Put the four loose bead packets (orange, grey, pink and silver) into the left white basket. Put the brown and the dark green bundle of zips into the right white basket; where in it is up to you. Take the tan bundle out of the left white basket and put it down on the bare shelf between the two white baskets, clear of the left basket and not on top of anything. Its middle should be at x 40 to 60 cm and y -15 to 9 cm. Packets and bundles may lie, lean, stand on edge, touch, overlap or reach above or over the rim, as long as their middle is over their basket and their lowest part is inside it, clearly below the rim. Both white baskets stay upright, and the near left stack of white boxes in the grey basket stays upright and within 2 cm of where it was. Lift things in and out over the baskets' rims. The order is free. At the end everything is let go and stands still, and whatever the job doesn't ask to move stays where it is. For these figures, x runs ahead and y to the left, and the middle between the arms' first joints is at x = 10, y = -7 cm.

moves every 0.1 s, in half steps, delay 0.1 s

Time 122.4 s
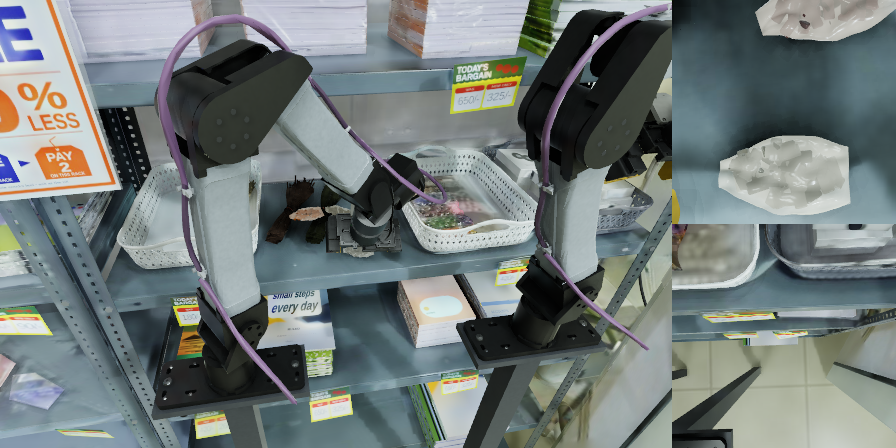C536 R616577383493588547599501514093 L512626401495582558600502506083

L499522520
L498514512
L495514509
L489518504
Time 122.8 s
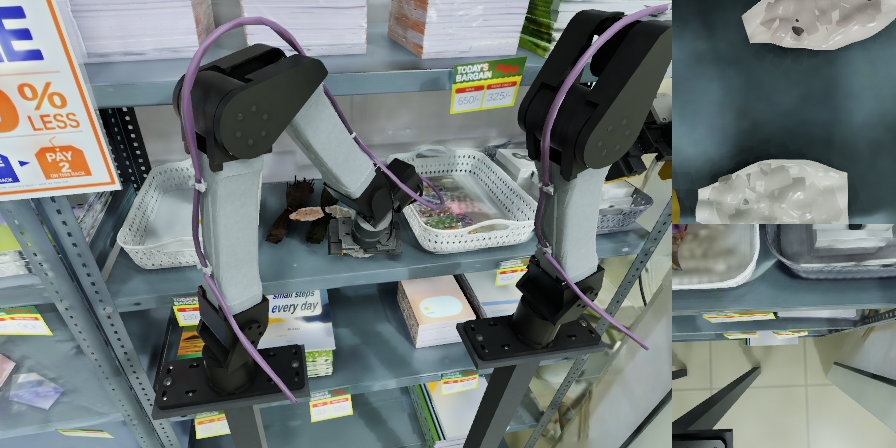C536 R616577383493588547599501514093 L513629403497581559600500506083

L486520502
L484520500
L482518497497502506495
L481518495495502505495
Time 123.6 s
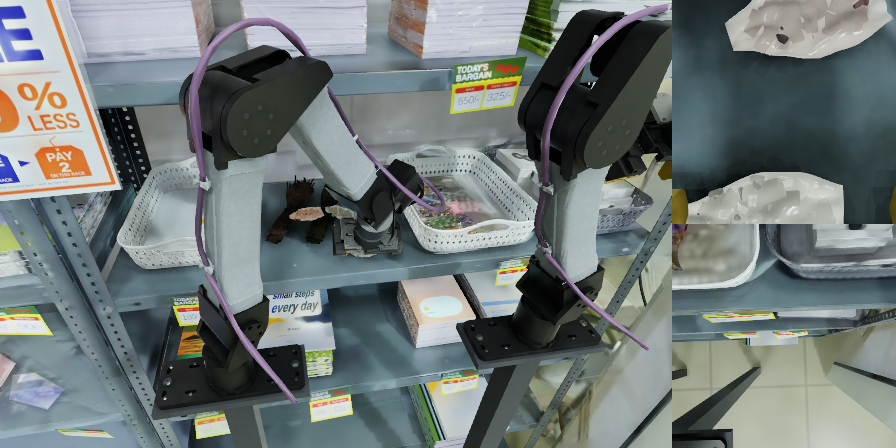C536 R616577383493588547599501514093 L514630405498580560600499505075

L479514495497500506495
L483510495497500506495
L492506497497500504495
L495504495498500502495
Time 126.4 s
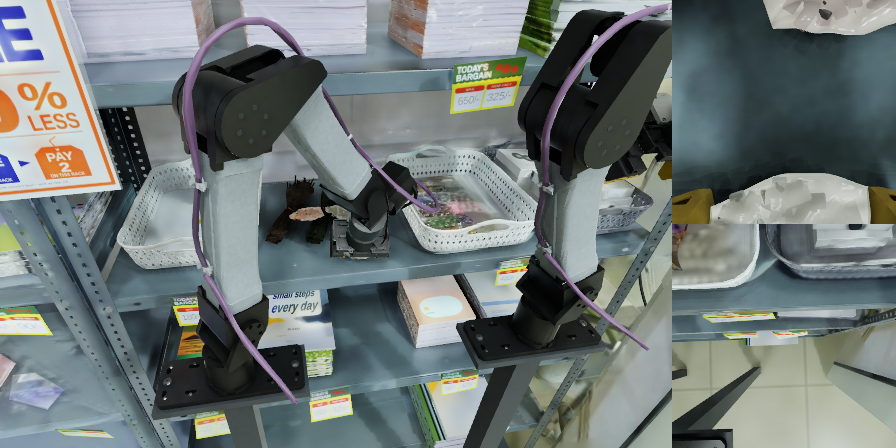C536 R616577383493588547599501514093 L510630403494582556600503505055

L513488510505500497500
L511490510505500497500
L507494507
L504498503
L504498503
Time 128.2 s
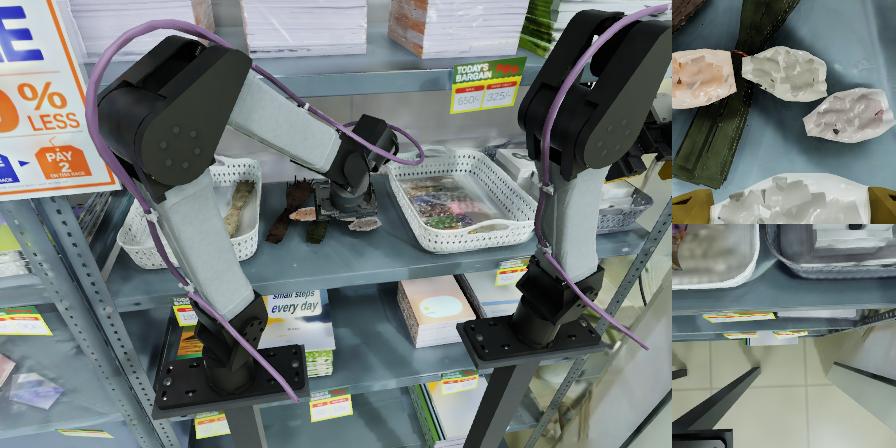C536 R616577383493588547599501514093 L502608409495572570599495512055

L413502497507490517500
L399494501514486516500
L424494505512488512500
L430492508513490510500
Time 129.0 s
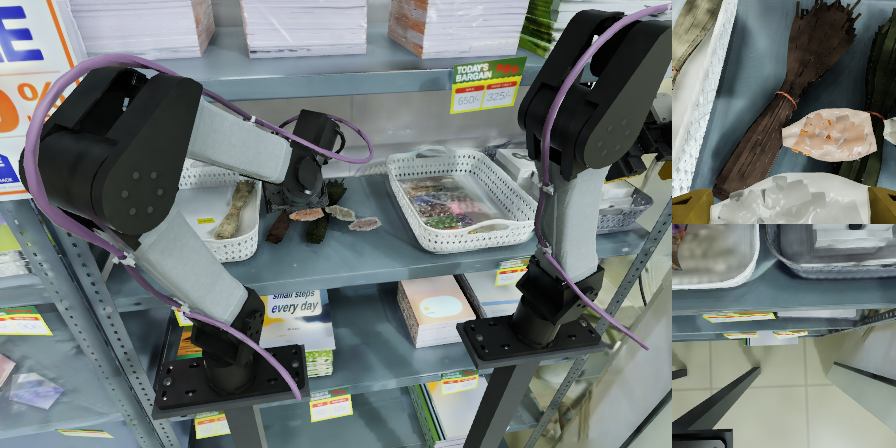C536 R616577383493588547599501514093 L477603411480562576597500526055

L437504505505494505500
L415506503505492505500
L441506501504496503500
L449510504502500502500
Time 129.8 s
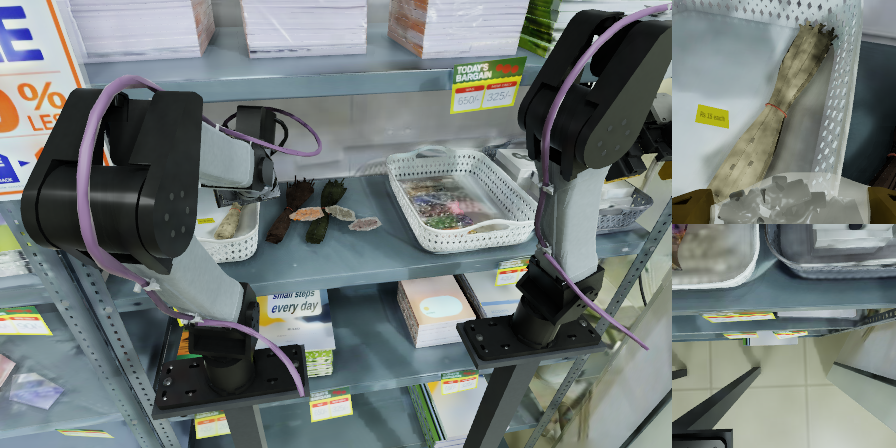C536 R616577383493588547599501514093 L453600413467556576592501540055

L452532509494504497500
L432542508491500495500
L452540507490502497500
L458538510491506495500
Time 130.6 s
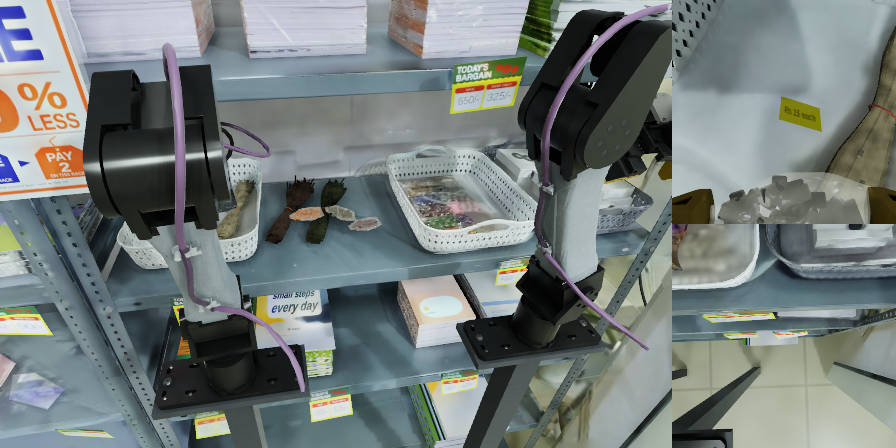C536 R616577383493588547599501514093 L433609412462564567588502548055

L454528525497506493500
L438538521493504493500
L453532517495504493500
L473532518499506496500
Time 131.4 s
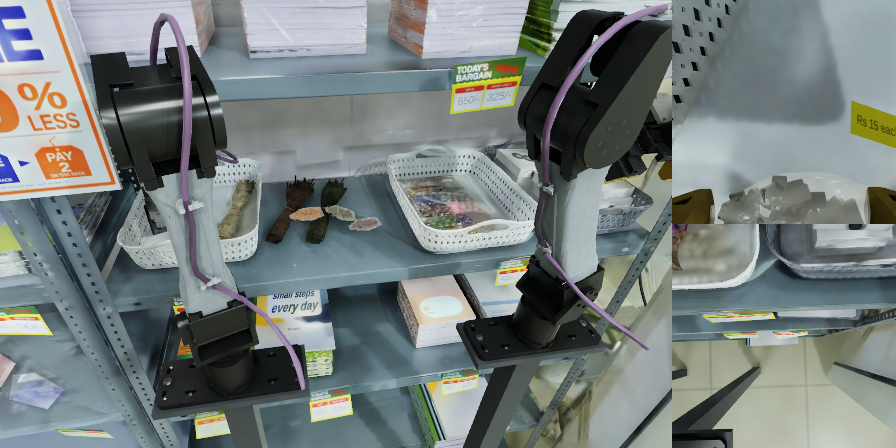C536 R616577383493588547599501514093 L419619413464572559586502551055

L491520517504506499500
L497520518504506499500
L500522514504506499500
L502526512503506496500
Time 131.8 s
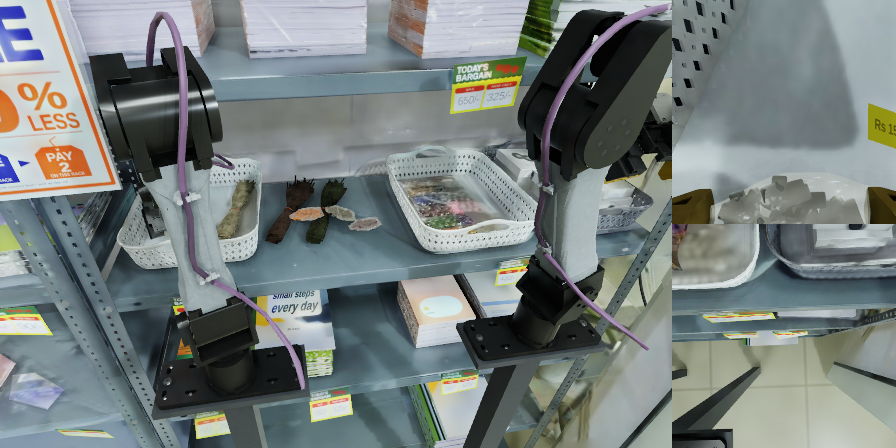C536 R616577383493588547599501514093 L417622414464572560586502551055

L505530509503506496500
L507530505503506496500
L508526503
L508524499501504496500
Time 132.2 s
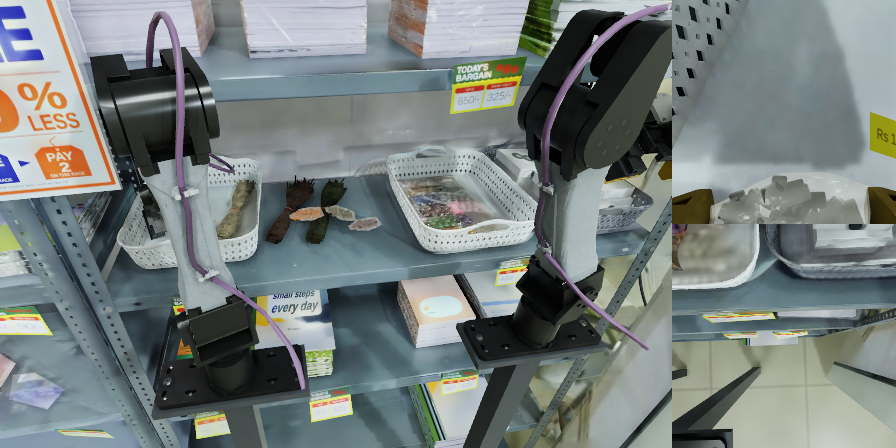C536 R616577383493588547599501514093 L416623415464571561586501550055

L511526496499504496500
L511530494497504493500
L511528492497504493500
L509518493497504495500
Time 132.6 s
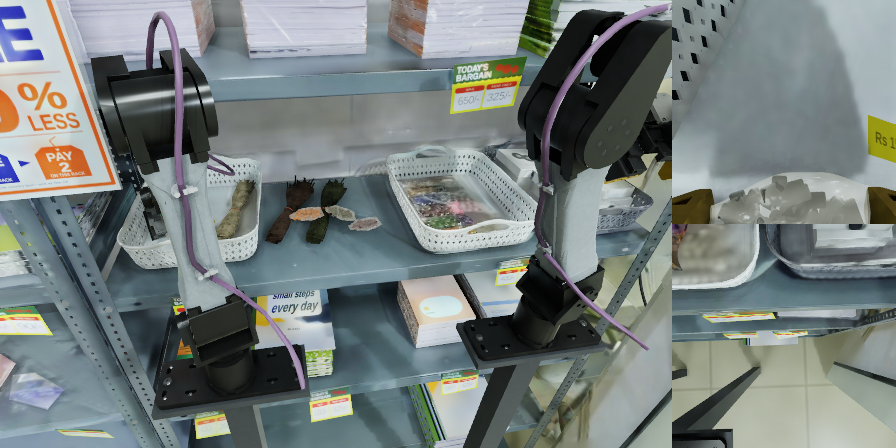C536 R616577383493588547599501514093 L416623416464570562587501550055

L502506498
hold
hold
hold
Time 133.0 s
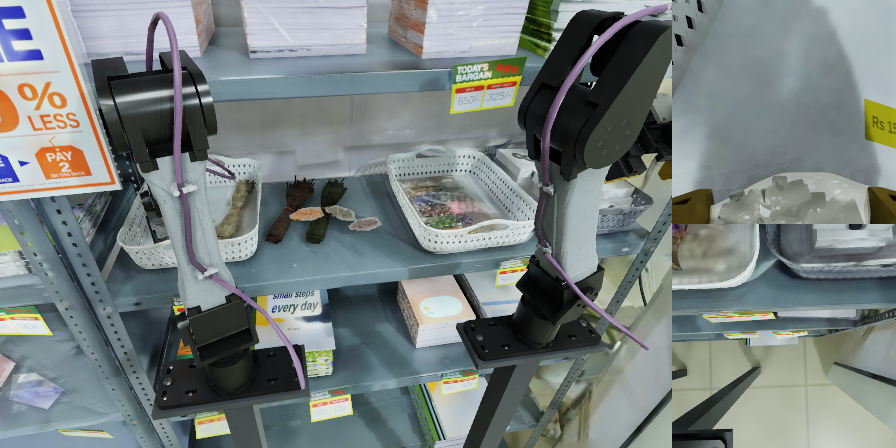C536 R616577383493588547599501514093 L418626415466571562588500548055

hold
hold
L500500500500498500516
L498500500500498500516
L498500500500498500511
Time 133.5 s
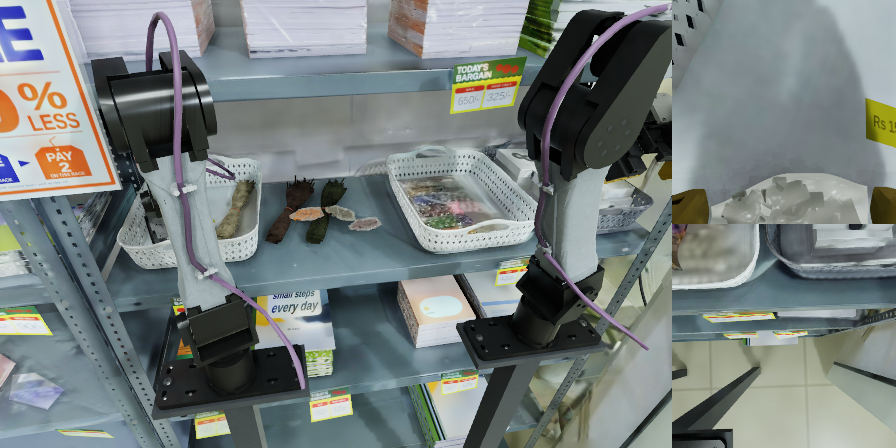C536 R616577383493588547599501514093 L418626415466571562588500548065

hold
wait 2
L498480500
L498462500
L518432501502504500500
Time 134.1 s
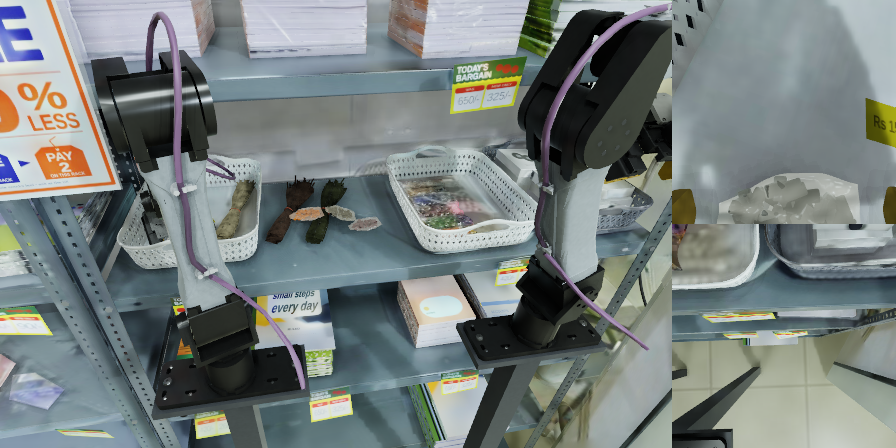C536 R616577383493588547599501514093 L418626415467571561588500548071

L534404503506508503500
L560404507510514503514
L582428508510518501514
L589456501504518499507
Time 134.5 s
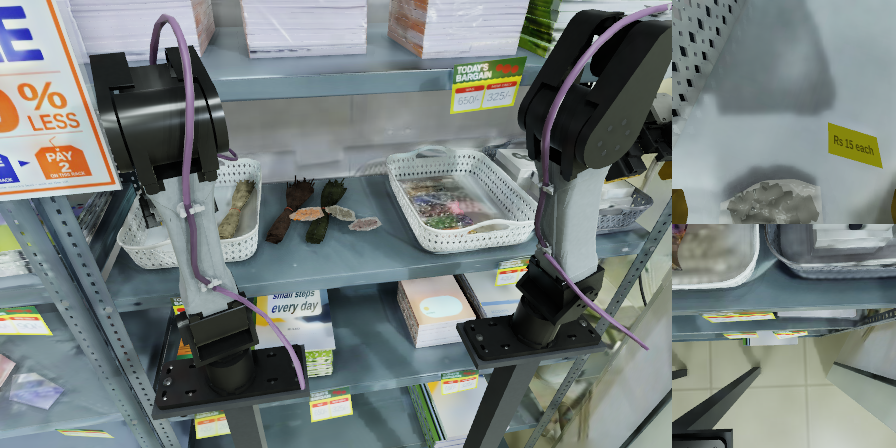C536 R616577383493588547599501514093 L422613417467566567590499544080

L590476493500518498509
L591486487500516500508
L587490485500514500505
L587492487500516502500
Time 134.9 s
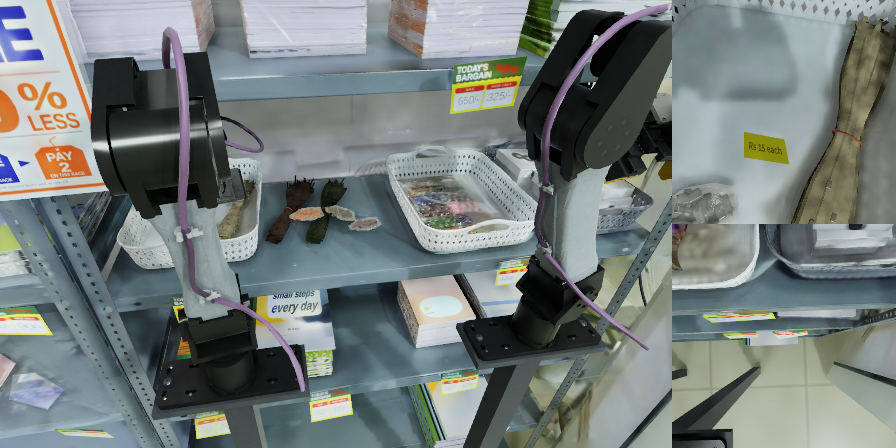C536 R616577383493588547599501514093 L436607419476562574595498532091

L585492489499516504500
L583494488499514504500
L583498486497516506500
L581500486497516506500
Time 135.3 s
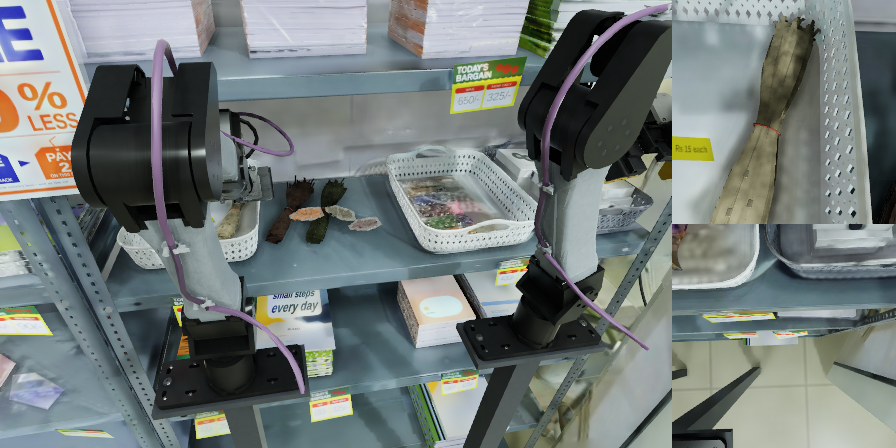C536 R616577383493588547599501514093 L451605420485560578598500519092

L577502487497514506500
L579506486495514505500
L577508485495514505500
L571510486493514505500
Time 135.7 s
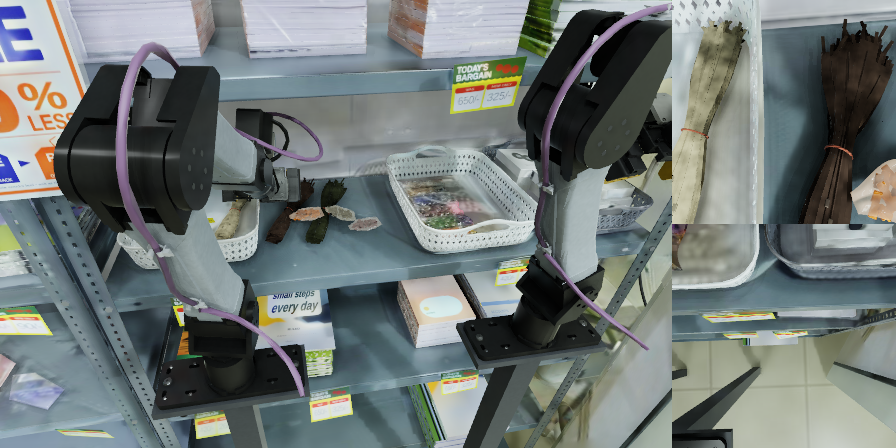C536 R616577383493588547599501514093 L466605421493559580600502507092

L542512488493506503500
L532518489494502501500
L530520490494502501500
L535518493494504499500
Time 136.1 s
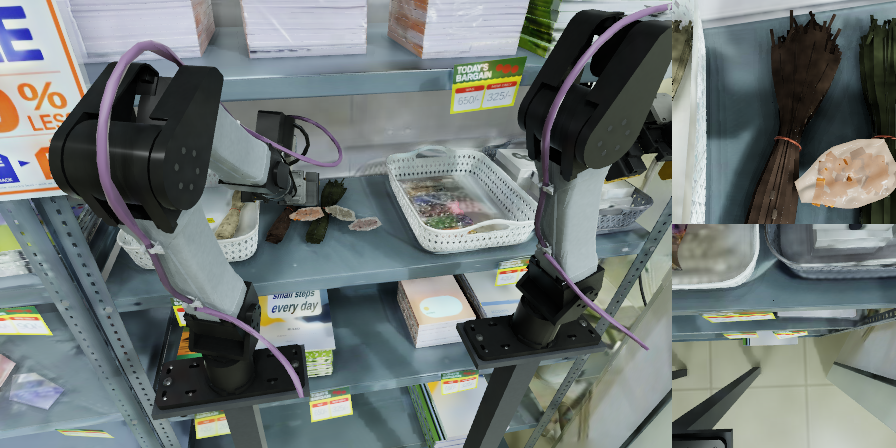C536 R616577383493588547599501514093 L474606420499560580600503500092

L531516495
L523510497498502500500
L518504499
L518502501502500498500
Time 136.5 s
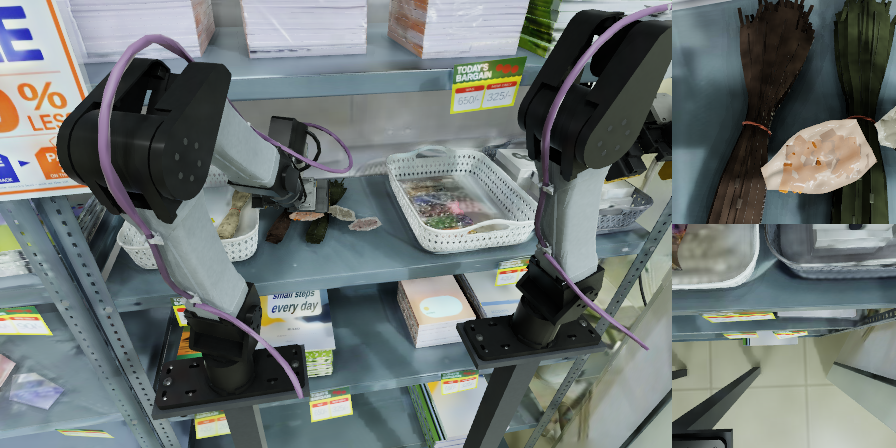C536 R616577383493588547599501514093 L479610419502564577600502496092

L518502501503500496500
L518502501
L518504499501500496500
L514502498
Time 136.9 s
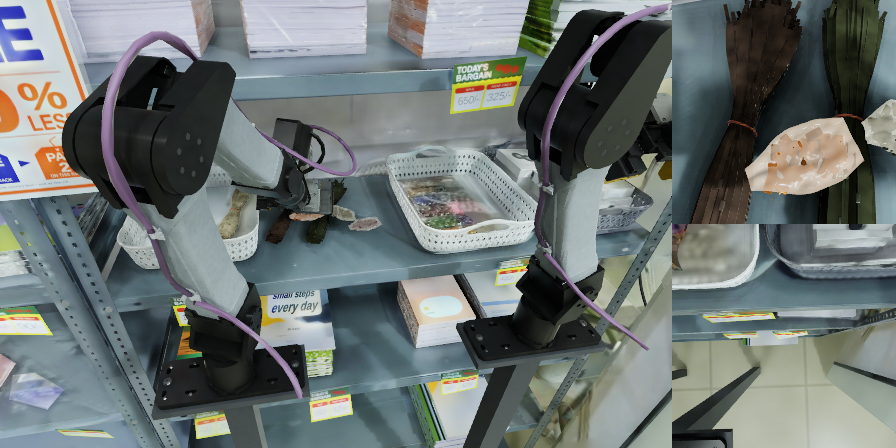C536 R616577383493588547599501514093 L481611419504564577600501494092

L508500499
L506496499
L506496499
L506496499
L506496499
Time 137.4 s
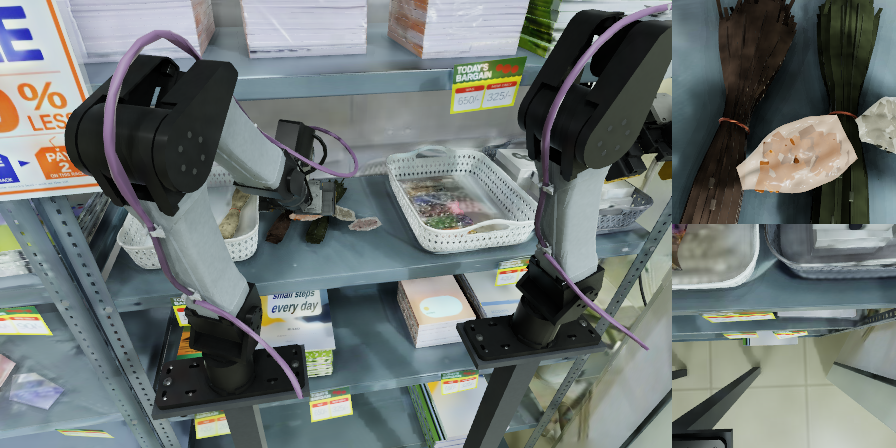C536 R616577383493588547599501514093 L482611419504564577600501494092

L504496499
hold
L498496500
hold
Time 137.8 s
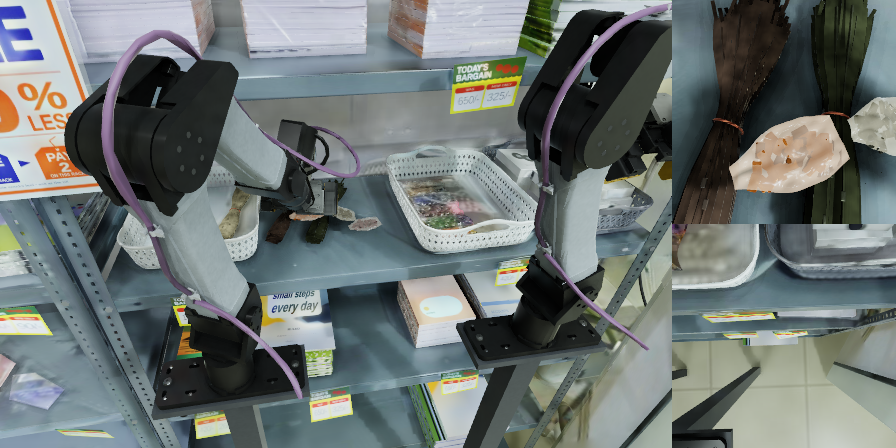C536 R616577383493588547599501514093 L483611419505564577600500494092

hold
hold
hold
L500510514502500498500
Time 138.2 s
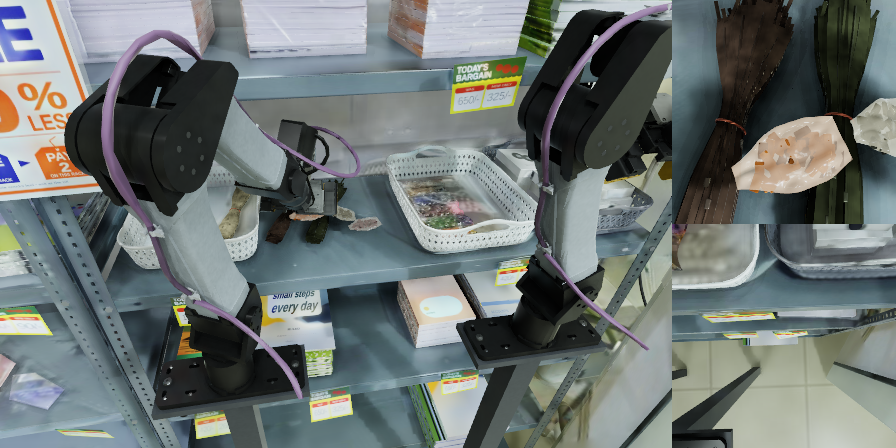C536 R616577383493588547599501514093 L483611419504564577600500495092

L500520528505500497500
L499534536505500495500
L499542536505502495500
L499536532507502493500
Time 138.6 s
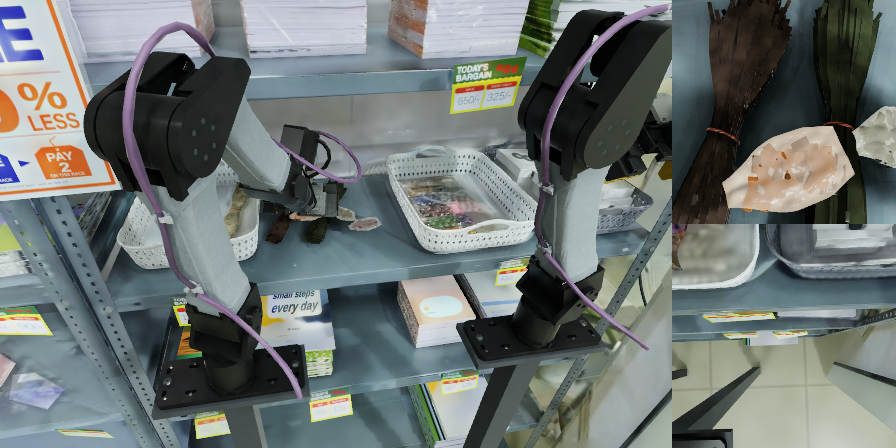C536 R616577383493588547599501514093 L483614422504563578600500495092

L500532528507502491500
L503532519507504493500
L502530514505504493500
L501530508503504492500
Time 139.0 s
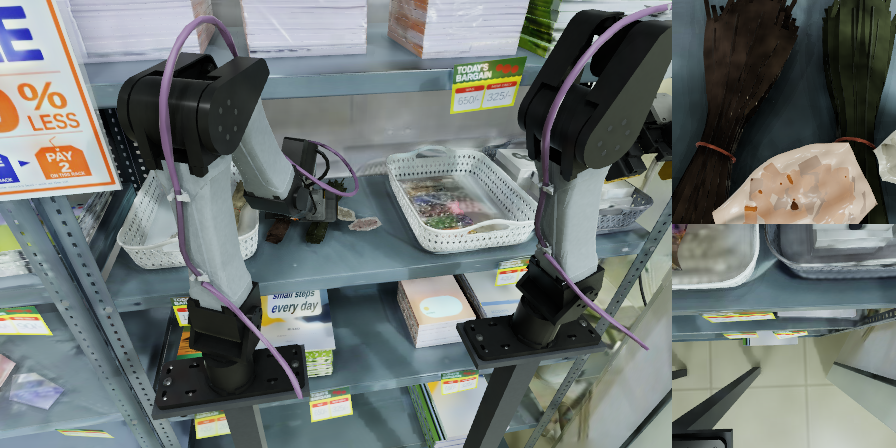C536 R616577383493588547599501514093 L483619426504561580600499496092

L501526506503504494500
L500524502
L500524500
L500520500
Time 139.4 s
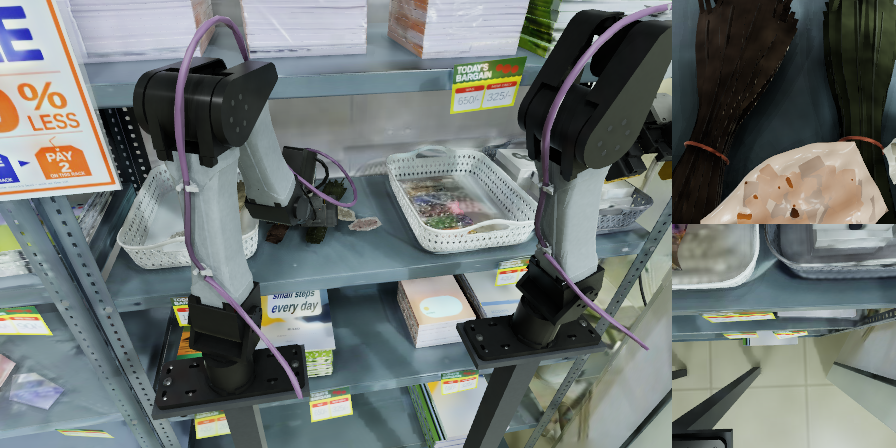C536 R616577383493588547599501514093 L483623427505558581600497496092

L500518500
L500518498496504497495
L499518496496502497495
L499518496494502497495
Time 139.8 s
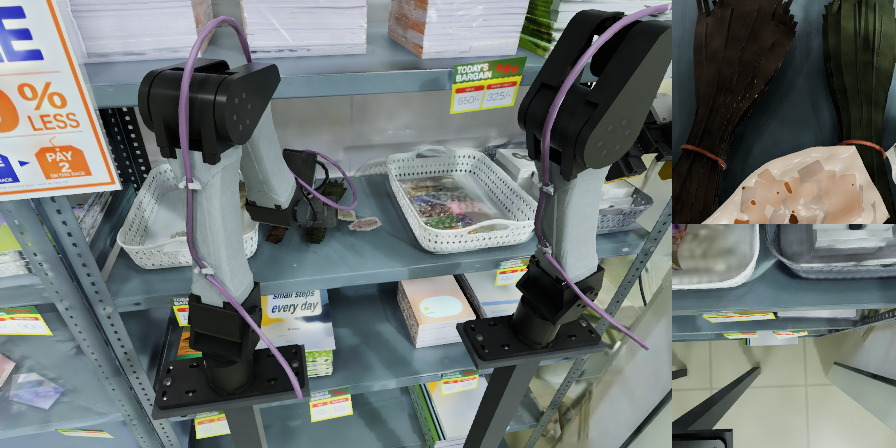C536 R616577383493588547599501514093 L483623427505557582600497496089

L499518496494504497495
L499518494494504497495
L499516496494502497495
L499510496496502499495
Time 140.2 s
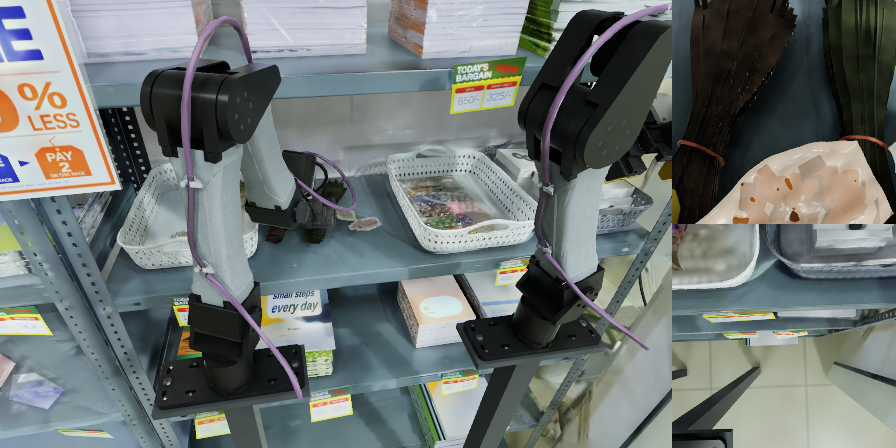C536 R616577383493588547599501514093 L483624427506558581600496496082

L500508498498502500495
L503506496498502500495
L503506496498502500495
L501506496498502502495
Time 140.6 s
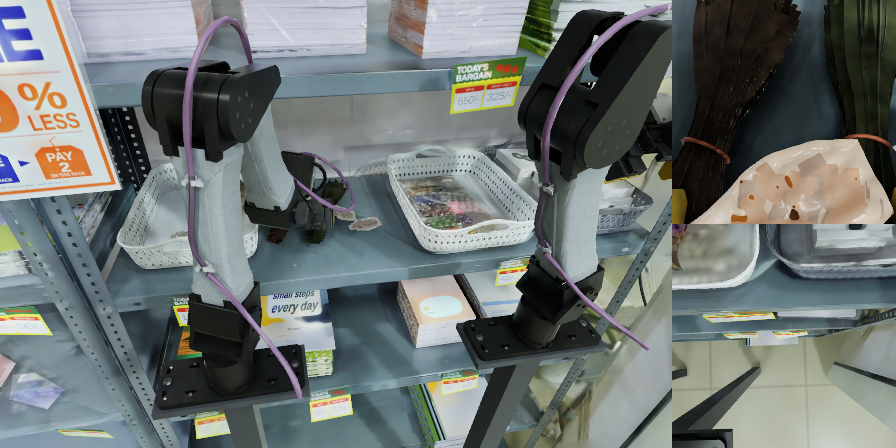C536 R616577383493588547599501514093 L483624427506558581600496495075

L501504496498500502495
L501506496498500502495
L501504496498500502495
L501504496498500502495
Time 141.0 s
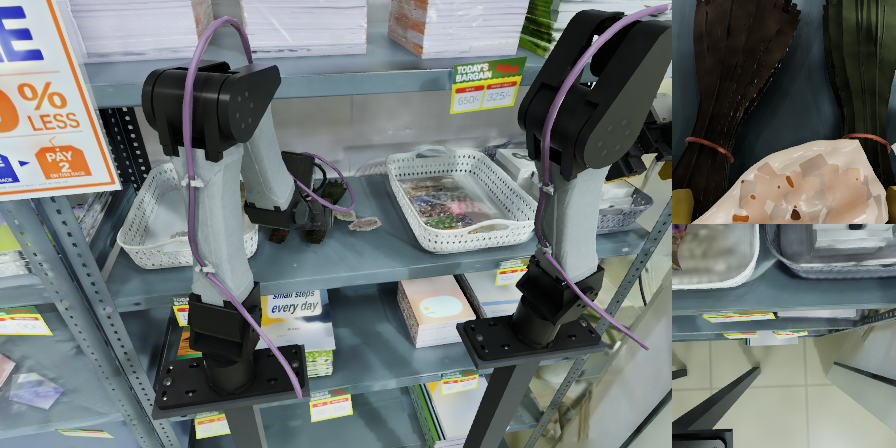C536 R616577383493588547599501514093 L483624427507558581600495495071

L501504496498500502495
L499496496498500502508
L498486498
L496486497
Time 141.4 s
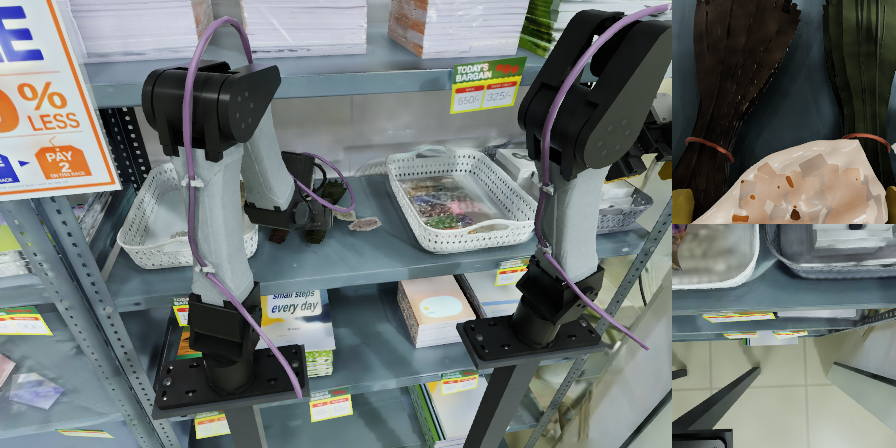C536 R616577383493588547599501514093 L483624427507558581600495495071

L498486498
L500488498
L500488500
L500486500
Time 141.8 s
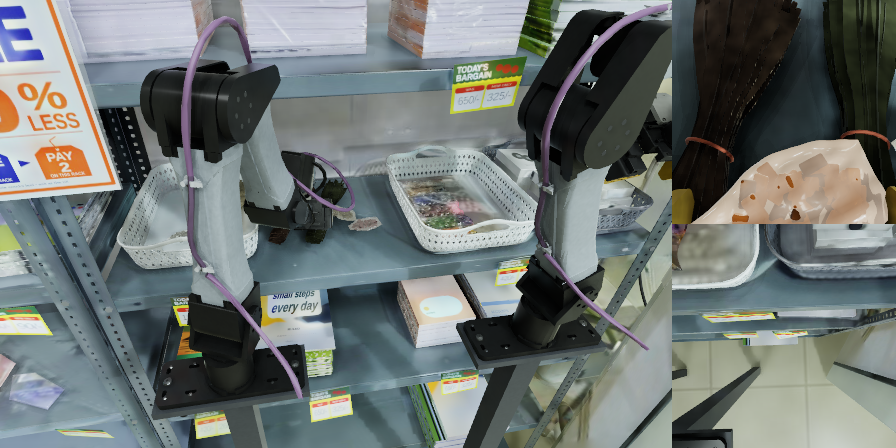C536 R616577383493588547599501514093 L483624427507559581600496495071

L498486500
L500488502
L499488504
L501488506
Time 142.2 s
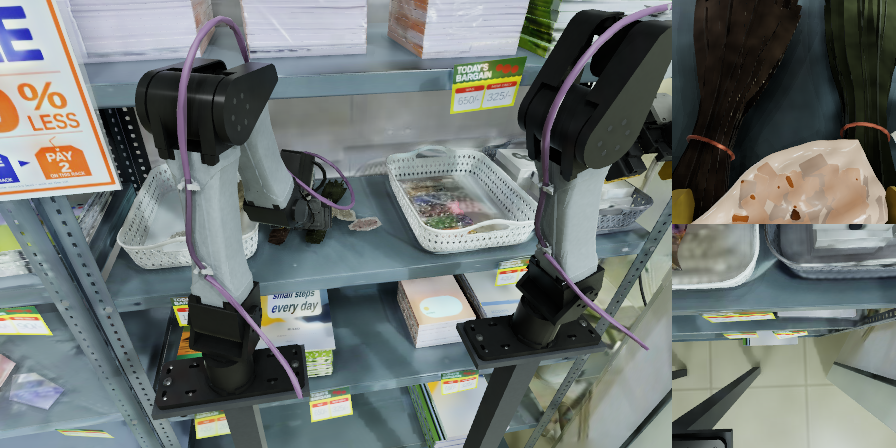C536 R616577383493588547599501514093 L483624426506560580600496495071

L501488508
L503488509
L502490510
L503490509
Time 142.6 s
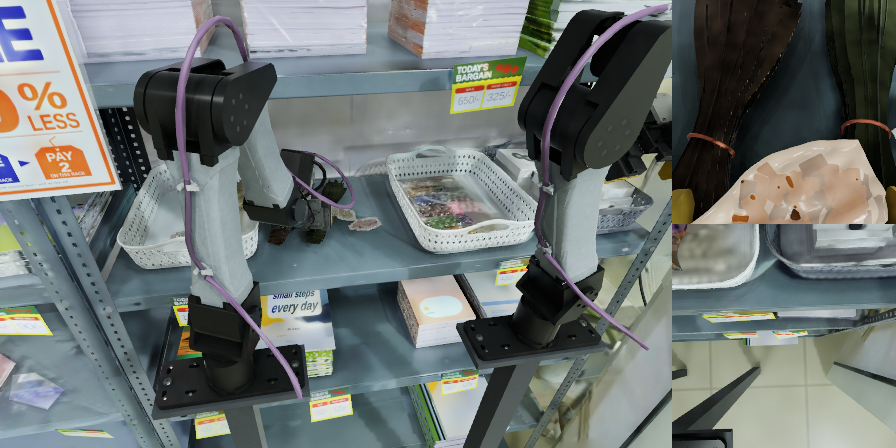C536 R616577383493588547599501514093 L483624425506561579600496495071

L501490508
L501490506
L501492506
L503492507
L501492506
L501492504
L501494504
L502496502
L502496502
L499496504
L500496502
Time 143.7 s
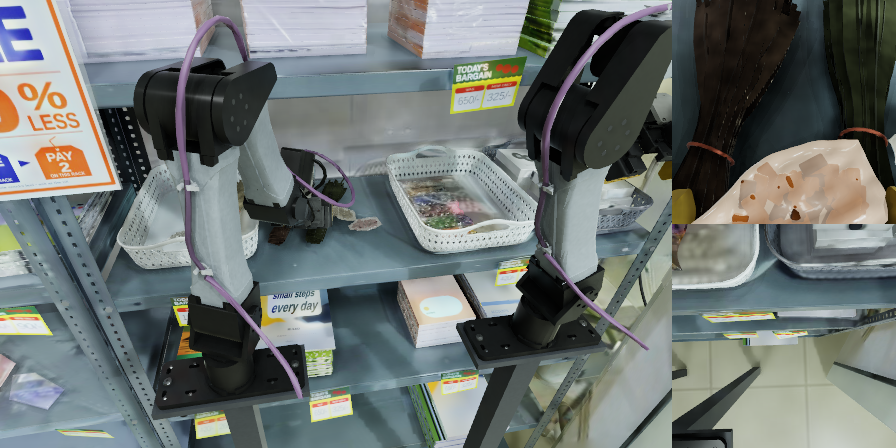C536 R616577383493588547599501514093 L483623426506560580600496495071

hold
hold
hold
hold
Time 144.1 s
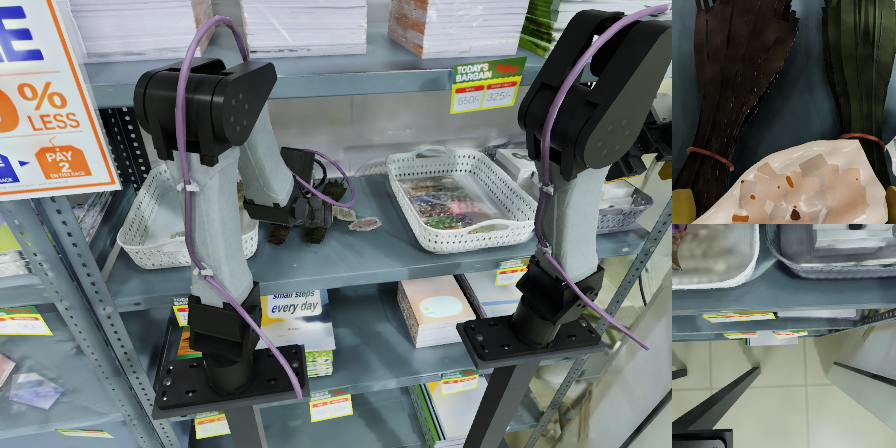C536 R616577383493588547599501514093 L483623427507559580600496495071

hold
L498484500500500500505
L498464500
L486432496500498502500
L473416492497496504500
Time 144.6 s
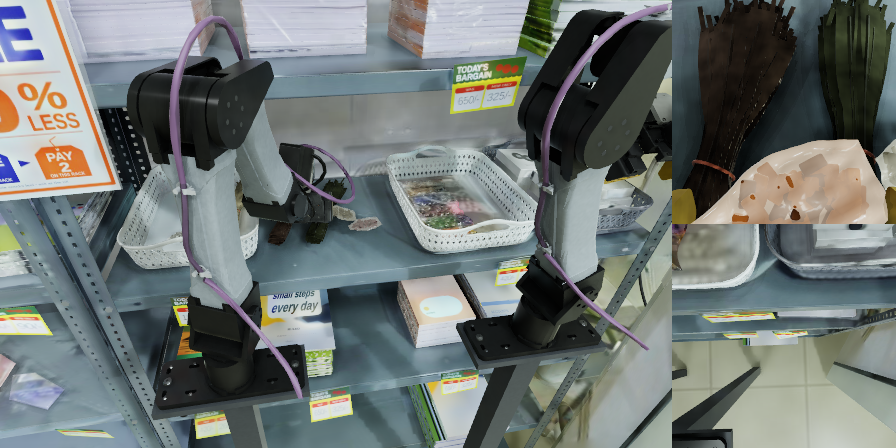C536 R616577383493588546599501514093 L483618427507556582600495495070

L438424481497488510500
L407444470492480513500
L397488462484478514500
L398512464480478511500
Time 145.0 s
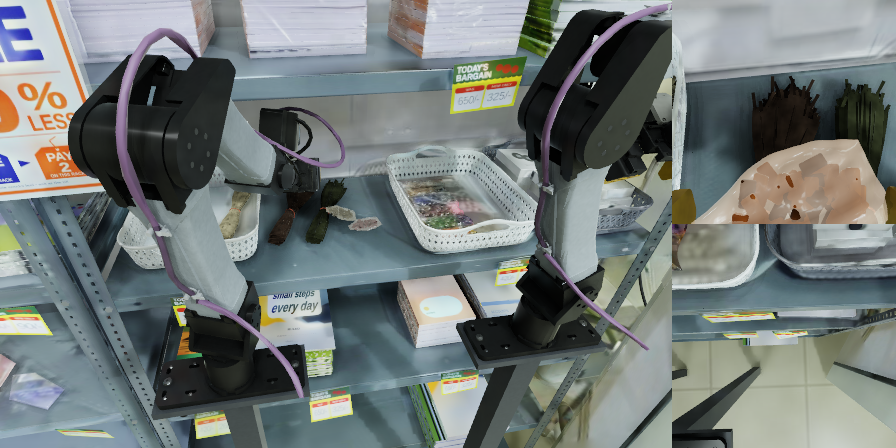C536 R616577383493588547599501514093 L475600428501548588600496501070

L408526468481480507500
L412534468479482505500
L414538467480482501500
L418544467478482499500
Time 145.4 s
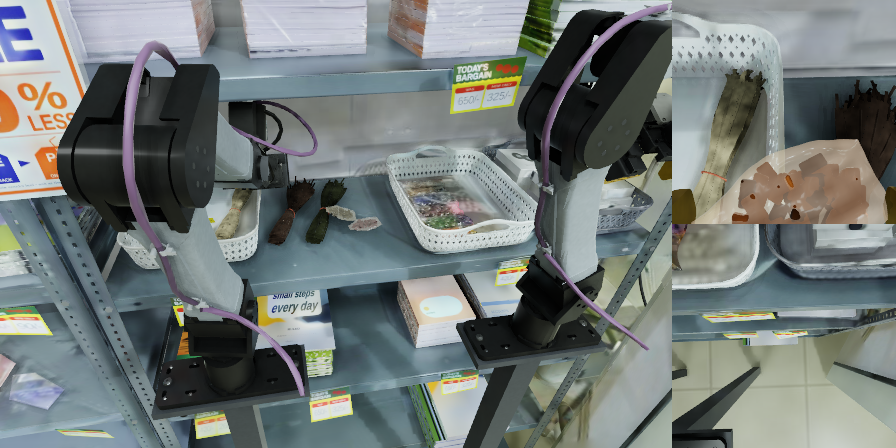C536 R616577383493588547599501514093 L460598426489549586599499514070

L422550466476482496500
L424554466476484496500
L424558466475484494500
L424564468473484494500
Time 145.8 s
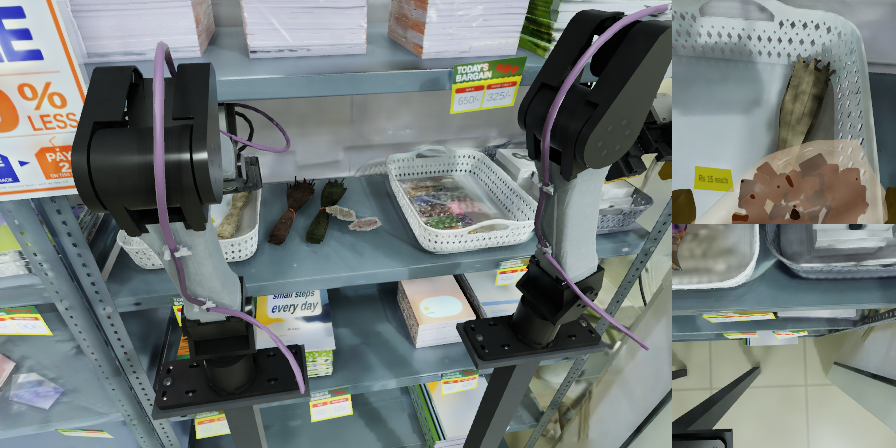C536 R616577383493588547599501514093 L444600422477553582596500527070

L426572471471484492500
L429570473471484490500
L431568477475484488500
L433566478475484488500
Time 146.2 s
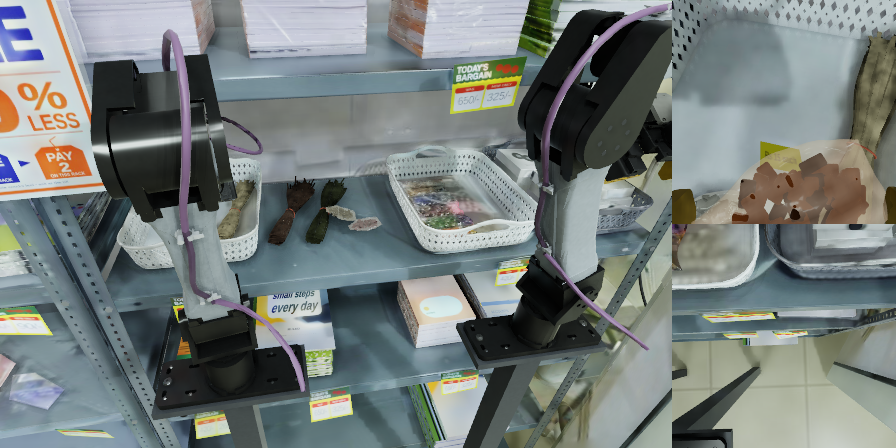C536 R616577383493588547599501514093 L432606419470559575593500537070

L439568479477484489500
L460554484481490491500
L474554488485494492500
L481552493487496492500
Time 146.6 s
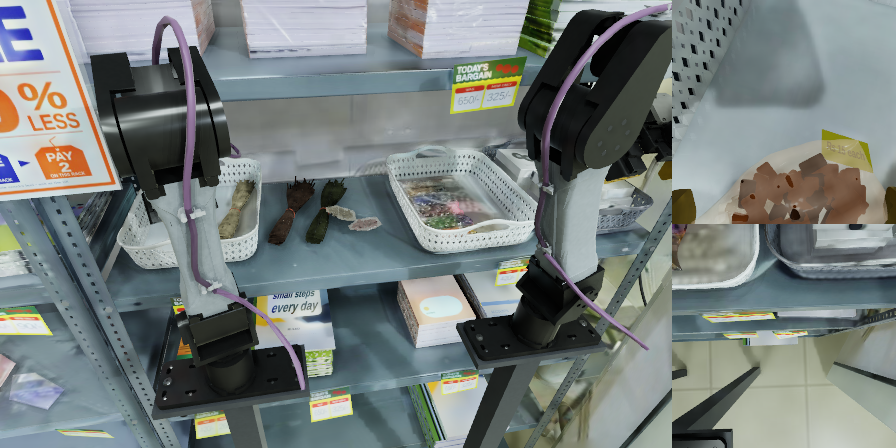C536 R616577383493588546599501514093 L421613416465566567589500546070

L479554495489496492500
L480546497491496495500
L482534499494496497500
L488530502
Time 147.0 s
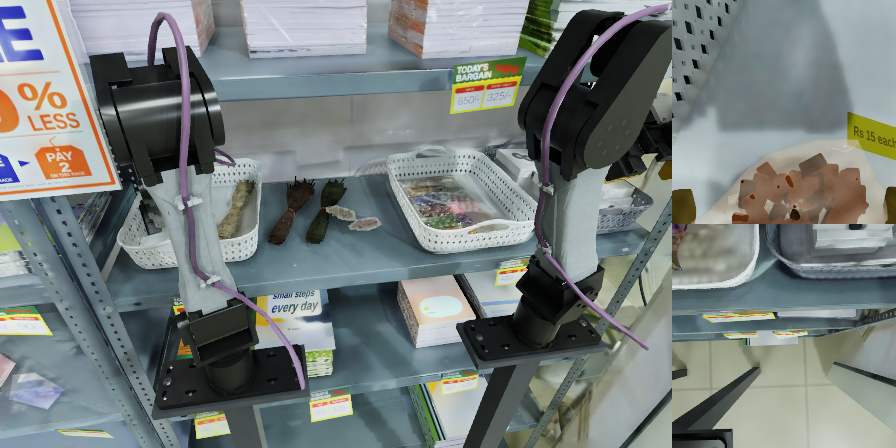C536 R616577383493588546599501514093 L418619415465570563588500548070

L492530501
L496532499
L497536495
L499540494494500497500
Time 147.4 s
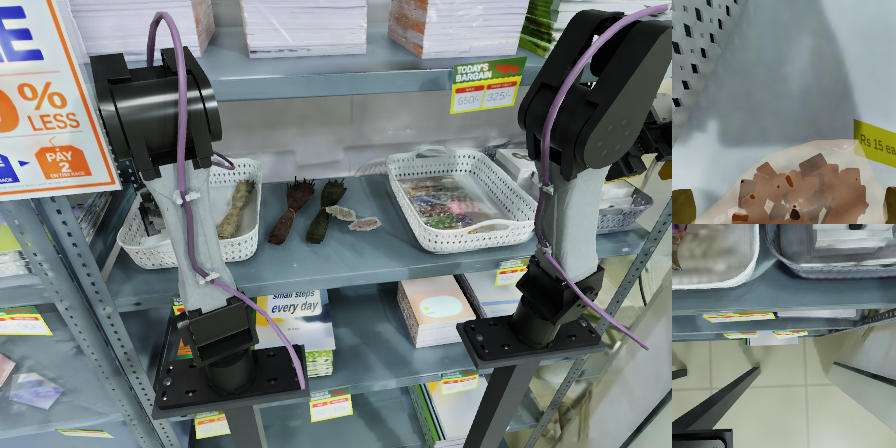C536 R616577383493588546599501514093 L417620416465569563587500549070

L501540490493500495500
L502538486493500495500
L504536484491500495500
L505536483491500495500
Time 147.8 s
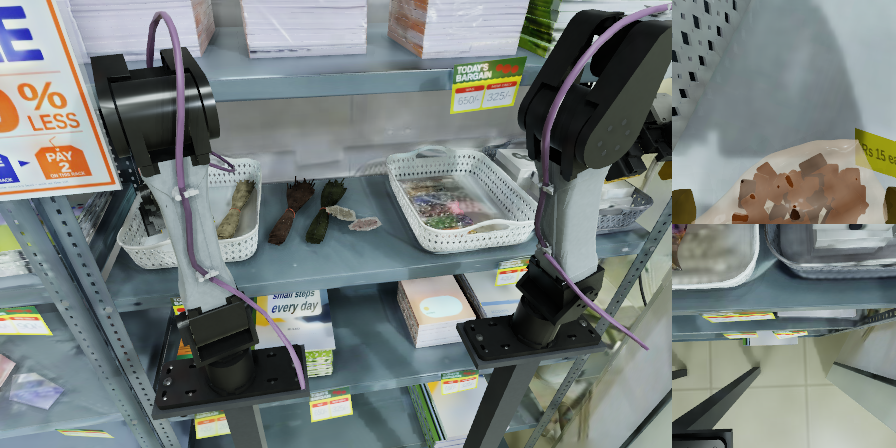C536 R616577383493588546599501514093 L417621417464568564587500549070

L505538483489500494500
L505538483489500494500
L507534483491500495500
L506524485493500495500
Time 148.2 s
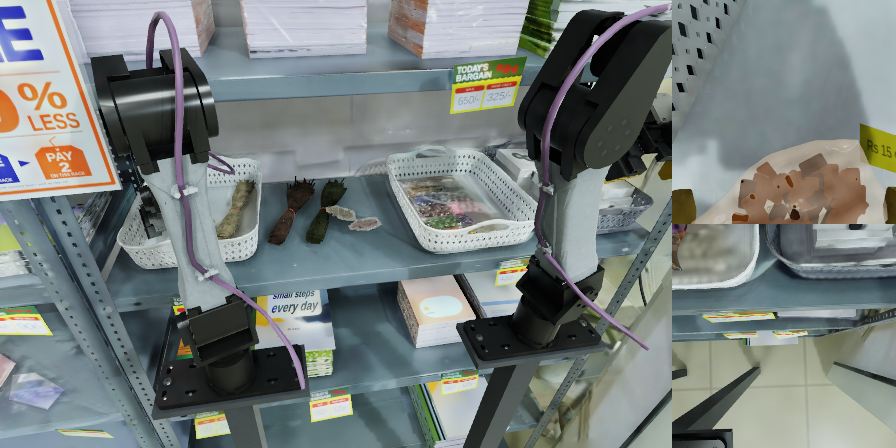C536 R616577383493588546599501514093 L417623417465569563587500549070

L503514490
L501506496
L503504496
L502504498
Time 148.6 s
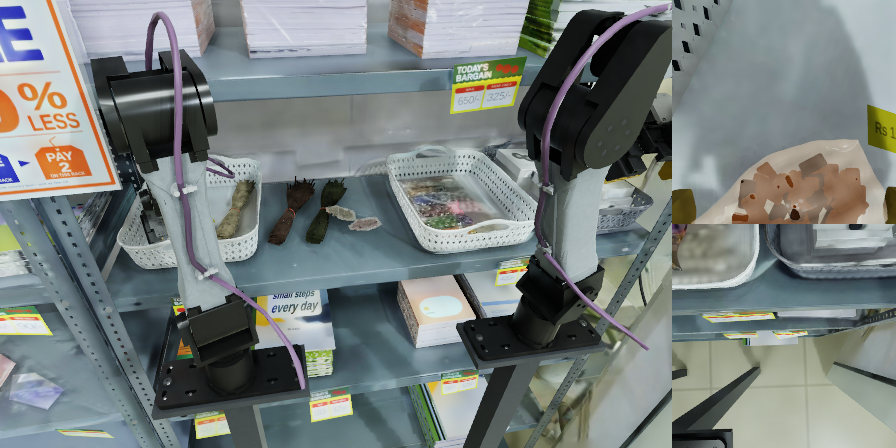C536 R616577383493588546599501514093 L417625415466571562587500549070

L502502498
hold
L502502498
L502502498
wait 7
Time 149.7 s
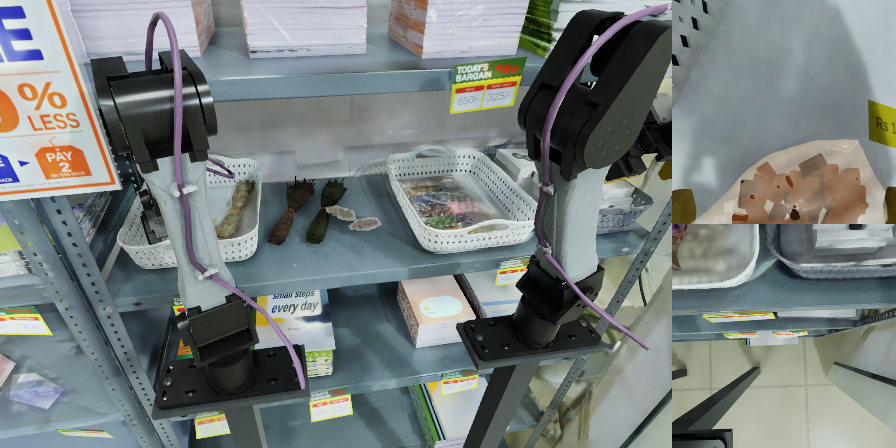C536 R616577383493588546599501514093 L417625415466571561587500549070

hold
L500498502502500500517
L500498502502500500517
L500498502502500500510
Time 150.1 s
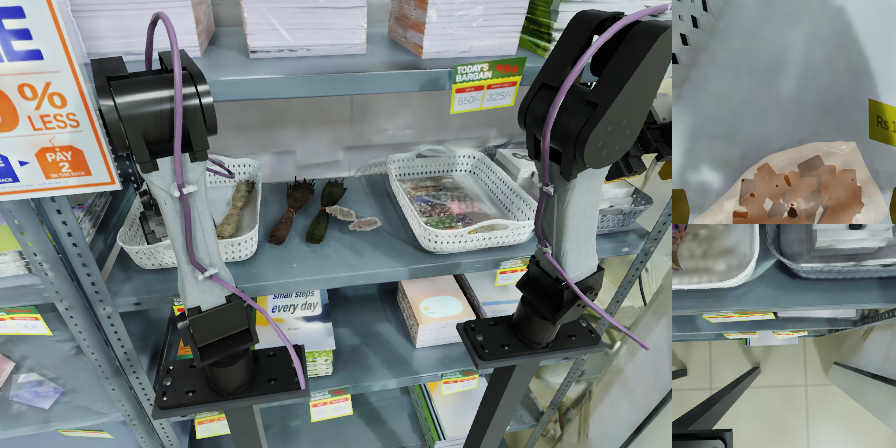C536 R616577383493588546599501514093 L417626415466572561587500549081

hold
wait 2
L500478502
L498458502
L518430501504500503500
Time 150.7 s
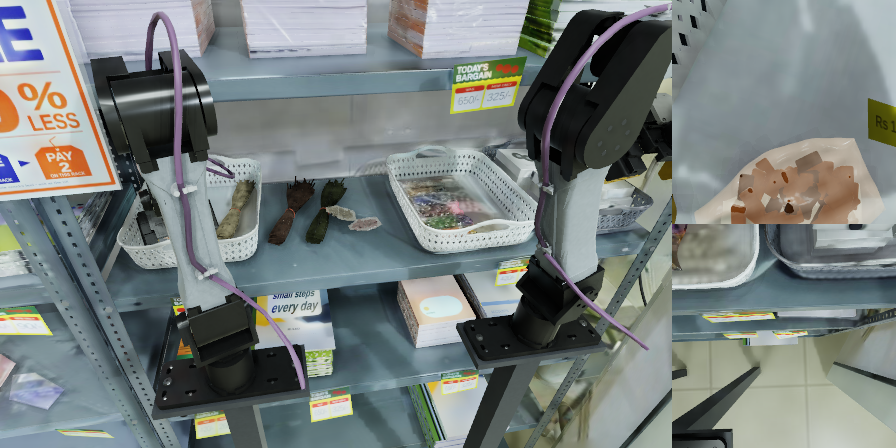C536 R616577383493588546599501514093 L417626415467572561588500548086

L536400505510502503500
L557400513513502506505
L573420515514502504505
L574448507510500503500
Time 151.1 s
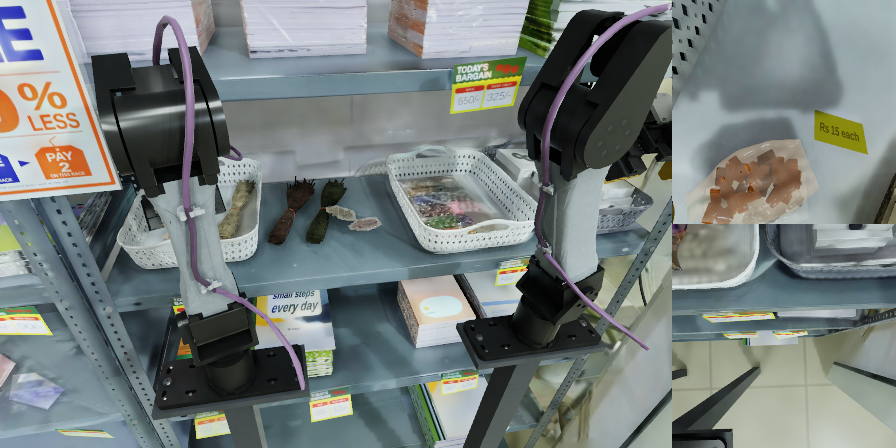C536 R616577383493588546599501514093 L425614416469568566590498544089

L571464499506496503500
L570474494506494503500
L570480490504494503500
L570486490503494505500
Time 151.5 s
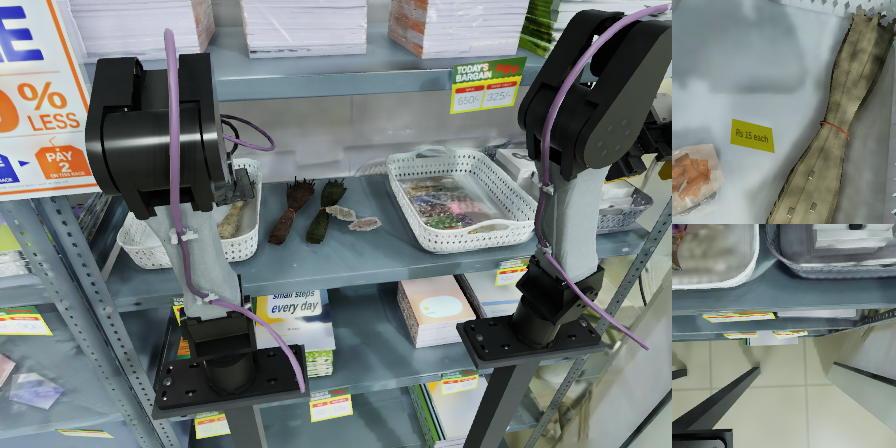C536 R616577383493588546599501514093 L440608419473564572593497538090

L568486492503494507500
L566488492503494509500
L564490491503494509500
L564490493502494510500
